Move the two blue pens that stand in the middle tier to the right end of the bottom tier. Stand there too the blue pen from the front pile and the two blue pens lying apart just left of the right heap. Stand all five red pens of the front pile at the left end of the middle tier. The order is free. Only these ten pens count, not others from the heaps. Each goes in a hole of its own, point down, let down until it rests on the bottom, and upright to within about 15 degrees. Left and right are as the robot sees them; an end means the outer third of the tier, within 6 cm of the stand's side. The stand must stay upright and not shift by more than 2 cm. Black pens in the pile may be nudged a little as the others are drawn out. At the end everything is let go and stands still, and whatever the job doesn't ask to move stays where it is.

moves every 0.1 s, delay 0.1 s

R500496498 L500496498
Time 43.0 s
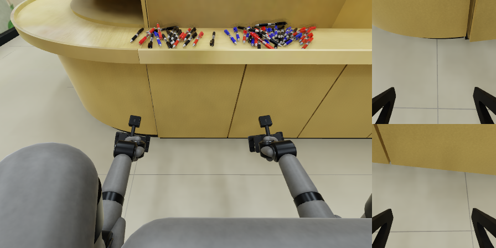C545 R591656385513567573598479501089e581600269 L449656386485567573597522500089e461601270

R500489498 L499493496
R500481493502499501500 L499483493
R499474491502498501500 L499479488500500500500
R501466486502497501500 L499470483501500499500
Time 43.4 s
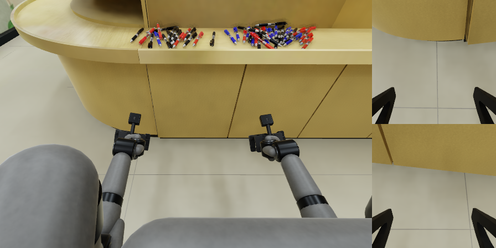C545 R590651383512567573598480502089e582601266 L450651385485566574598522500090e460601267

R501460482502497502500e508504477 L497465480e497506477
R500452478502496502500e509503475 L497458477501501500500e497505477
R498450476502496503500 L500454476
R498448478503495503500 L500452477501501499500
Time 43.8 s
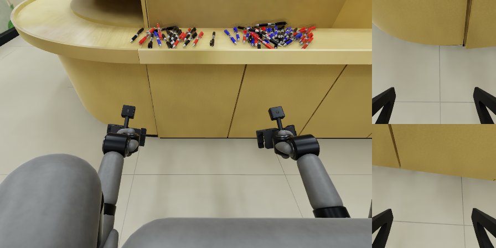C545 R591634375507566575598482506089e586602257 L449634378485565575598521501090e459603260

R497447480503495502500 L501451480502501498500
R494446484503494503500 L503449483502502498500
R493445488504493504500 L504450485502502499500
R492443493504492504500 L504447491503502499500
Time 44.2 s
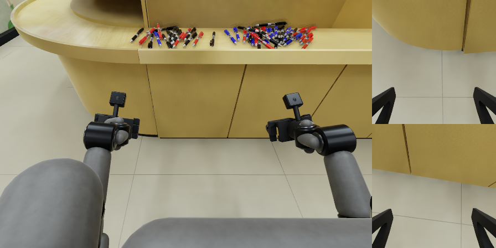C545 R590612368498563578598487513089e593599253 L448613370486563577598520502090e455602257

R489442496505491504500e551465507 L505444495503503498500
R492436500506491501500e552459510 L504440499504503498500
R492437501506490501500 L499437499504502501500e468467518
R490437502506490503500 L499437503504503500500
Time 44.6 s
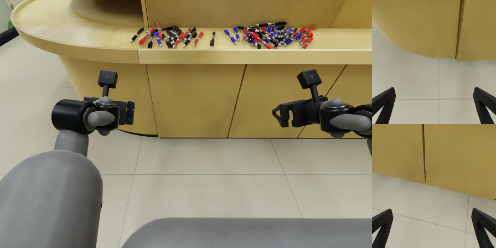C545 R586588366482558580596494527089e608587254 L449589368491559580599515500090e447595262

R493459501504494502500 L501462500
R495478502503498501500 L502482497501500502500
R493469500503496502500 L502471499501501500500
R493473498501496502500e506462491 L501474497
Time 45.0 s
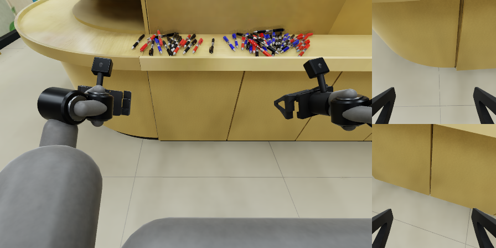C546 R579593363476555580595495532089e607592251 L445595365492558581599514500090e439602259

R498477502503498500500e506461490 L501478498503499501500
R493469501502495502500 L502469499502501500500
R495475500501496503500 L503475496501500501500
R492456504504494503500 L500457501503502500500
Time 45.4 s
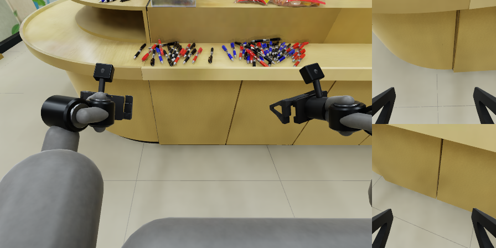C546 R578586359469551580593497538089e611583244 L447588363494555583599513499090e440595254

R494468502503496502500 L501469499502501500500
R498481501e504462491 L501481496502499502500
R492470504503495503500e506459497 L503471499502501500500
R492475503501495502500 L503474496501500500500
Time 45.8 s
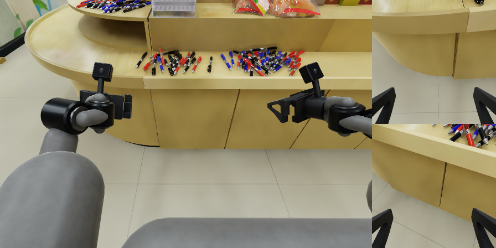C546 R577587360463548579590499543089e613579243 L448589361495554584599511499090e439593251

R487457507504493504500 L502456502503502499500
R490469505503495503500 L502468500503501500500
R496480504503498501500 L502482497502499502500
R488472507503494503500 L503471499502501500500
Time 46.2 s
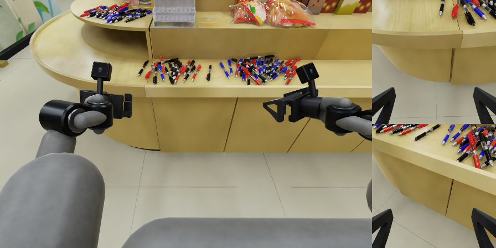C546 R564591364458544580588500547089e603582245 L439592367498550587599510497090e426597255

R490475506502495503500e503461503 L504473497502501500500
R486457512506493503500e505457511 L502455503505502499500
R490469508504495502500 L503469499503500500500
R483459513505492504500 L505460502504501499500
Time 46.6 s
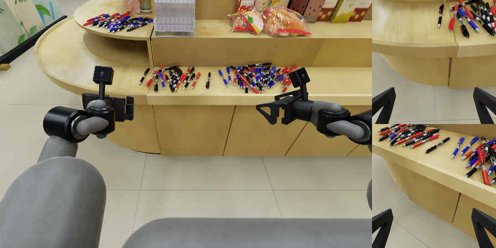C546 R565593368448539576583503556089e613581249 L446592366497547588600509499090e434597250

R487471509503494503500 L506471498502500500500
R483457515506492504500 L506460502504502498500
R488467511505494503500 L505468499504500500500
R482457514506492505500 L506460501505502499500e493461495
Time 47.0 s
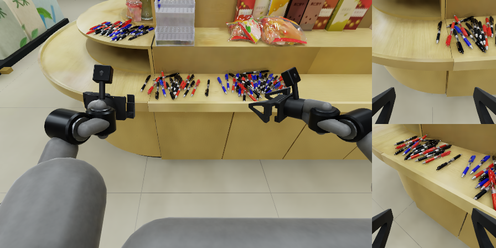C546 R557592373438534571576504565089e611578255 L446588368499542591600506499090e432594250

R487468510504494504500 L505472497502500500500
R482458514506492505500 L506461501504502499500
R488467511505494503500 L505469499503500500500
R481457514506492505500 L507461501504502499500
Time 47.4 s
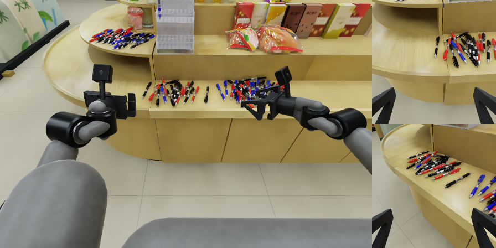C546 R552594374429526566569504572089e608580257 L447587367501536593600505497090e430594247

R486467510504494504500 L506470498503500499500
R480457514506492505500 L507461501504502498500
R486467510504494504500 L505471499502500500500
R480457514506491505500 L506465499503501499500
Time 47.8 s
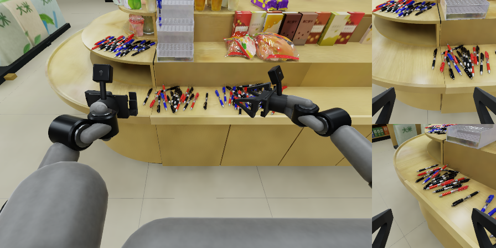C546 R546594379422519560561505579089e604582263 L449586368503532595600503496090e429593247

R473448518507488507500 L507456502505502498500
R480457514506492505500 L506467500503501499500
R481455514507493505500 L505472499503500500500
R478458514505490506500 L505470500503501499500
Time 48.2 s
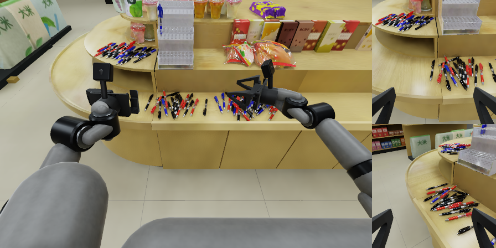C545 R538591386414510549550503587089e597583273 L449584369503527596600501496090e428594247

R479463512504492505500 L504477500
R486466509505495503500 L504485500
R491479506504497502500 L503490499501501500500
R492487504502497502500 L502492499
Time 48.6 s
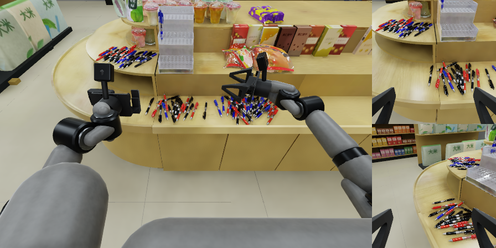C547 R535587392410504543543502590089e595584281 L452585372505525597600499495090e430596249

R492489502502497502500 L503494499
R494488502502498501500 L503495499
R494487503502498501500 L502496499
R493487503502498501500 L502497499
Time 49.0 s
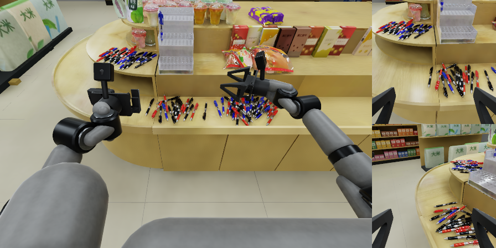C547 R534588392409503541541502591089e594584282 L452586372505525597600499495090e430596249

R493489503502498502500 L502498499
R494491502 L502498499
R496493501
R497494500
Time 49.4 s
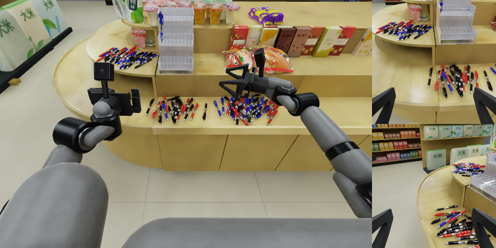C547 R533586393408501539539502592089e592584284 L453585372505525597600499495090e430596249

R497494500
R497494500
R497494500
R497495500
R498496500
R499498500
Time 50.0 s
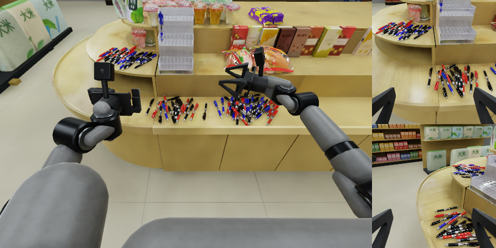C547 R532585393408500539539502592089e592584285 L453585372505525597600499495090e430596249

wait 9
B505498502
B509496502
B514494502
B517493503
B517493503
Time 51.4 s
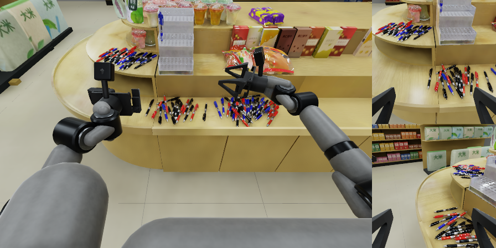C545 R532583392408500538538501592089e592582284 L453583370505525597600499495090e430594247

B518493502
B517492502
B518492502
B518492503
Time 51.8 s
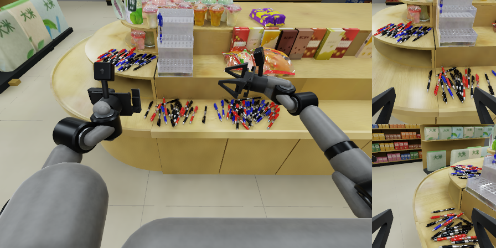C546 R528586393408500538538501592089e589585285 L449587372505525597600499495090e427597249

B518492503
B518492502
B517492502
B517492502
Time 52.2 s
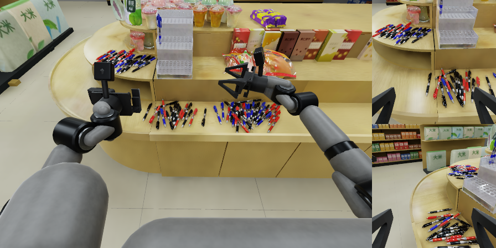C546 R532587390407500538538501593089e593586281 L453587367505525597600499495090e432598244

B517493503
B518493503
B518493503
B518492502
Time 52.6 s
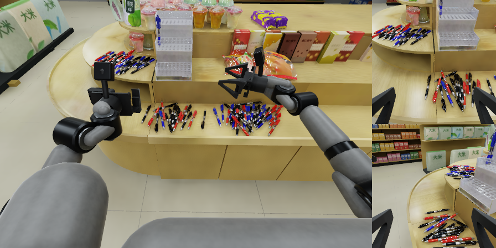C545 R533581392407500537537501593089e596579285 L454581369504525597600499496090e434591246

B518492502
B518492502
B517492502
B517492503
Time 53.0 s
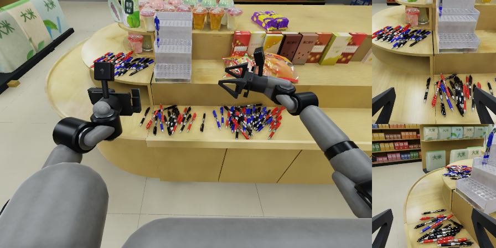C545 R529584390408500538538501592089e590583281 L450584368505525597600499495090e428595245

B517492503
B518492503
B518493502
B518493502
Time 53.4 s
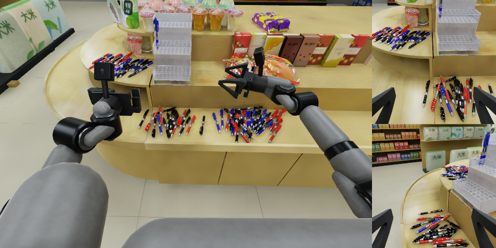C546 R531585391407500538538501593089e592584283 L452585369504525597600499496090e431596246

B518493502
B517492503
B517492503
B517492502
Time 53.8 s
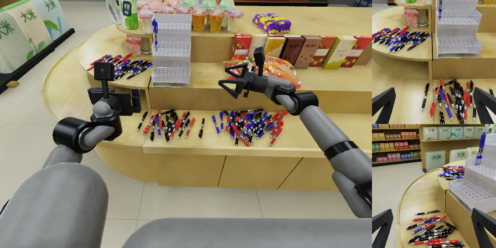C545 R532584393407500537537501593089e595583286 L454584370503525597600499497090e433595247

B518492502
B518492502
B518492503
B518492503
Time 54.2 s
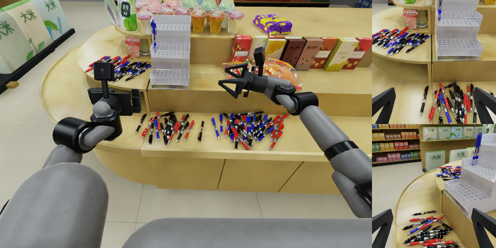C546 R532586391408500538538501592089e592585282 L453586369505525597600499495090e430597246

B518492503
B518493502
B517493502
B517493502
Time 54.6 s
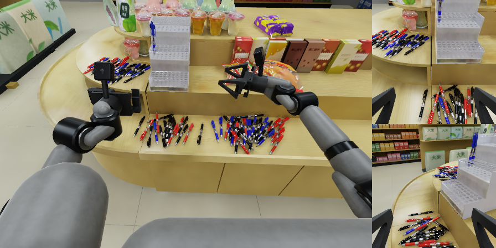C546 R530580388408500539539501592089e590579279 L451580366506525597600499494090e428591244

B517492503
B518492503
B518492502
B518492502
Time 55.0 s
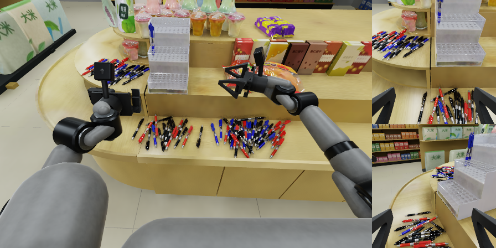C546 R535584390407500538538501593089e597583281 L457584368505525597600499495090e435595245

B518492502
B517492503
B517492503
B517492502
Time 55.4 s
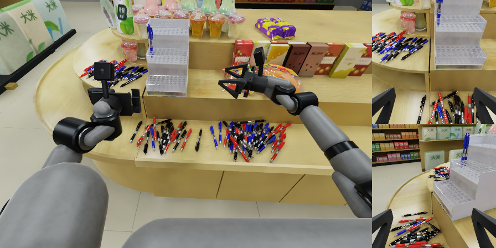C546 R531587392408500539539501592089e591586282 L452587371506525597600499494090e428598249

B518492502
B518493502
B518493503
B518493503
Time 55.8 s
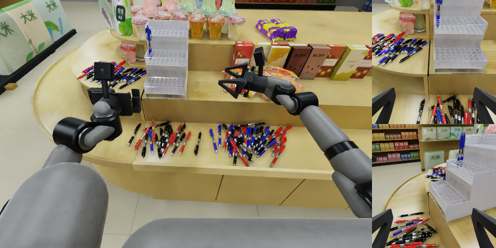C546 R529583390407500538538501593089e591582282 L451583368504525597600499496090e429594245

B518492503
B518492502
B518492502
B517492502
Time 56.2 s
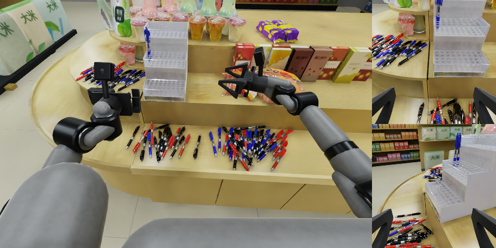C546 R529584391408500539539501592089e589583283 L450584370506525597600499494090e427595247

B517492503
B517492503
B518492503
B518492502
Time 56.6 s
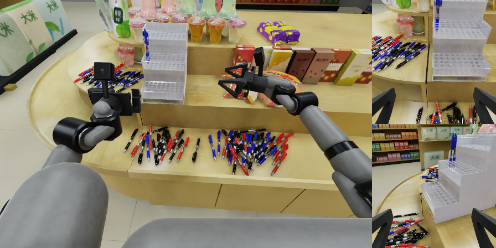C545 R533583391408500539539501592089e593582282 L454583369506525597600499494090e430594247

B518492502
B518492502
B517493502
B517493502
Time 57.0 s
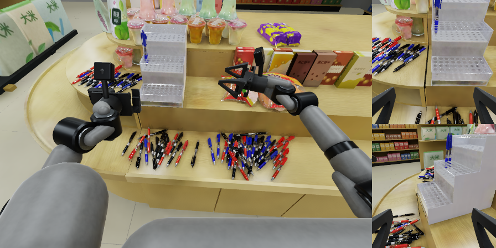C547 R531587390407500538538501593089e593586282 L453587368504525597600499496090e431598245

B517493503
B518492503
B518492503
B518492502
